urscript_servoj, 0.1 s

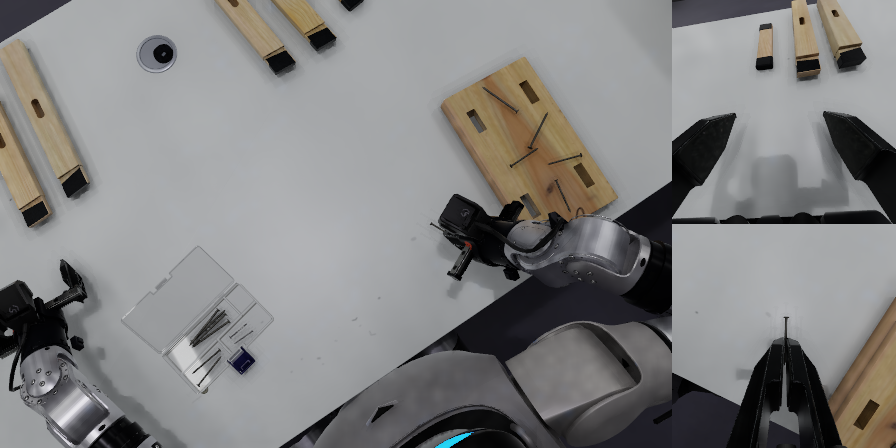R joints 37 -63 -16 -51 75 62 -17, 153 -199 44, 44 18 -88, 39 -92 1, 1. L joints -25 27 7 28 -5 30 -20, 415 278 32, 84 -1 -53, -8 -99 -10, 85. Camera 142 -9 773, 14 -10 -98, -58 -81 0
servoj([0.6457, -1.0989, -0.2772, -0.8950, 1.3032, 1.0759, -0.2890]) # right
rq_move(251) # right
servoj([-0.4428, 0.4778, 0.1268, 0.4892, -0.0903, 0.5163, -0.3407]) # left
rq_move(0) # left

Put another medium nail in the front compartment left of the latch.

servoj([0.6407, -1.1035, -0.2846, -0.8921, 1.3114, 1.0718, -0.2792]) # right
rq_move(255) # right
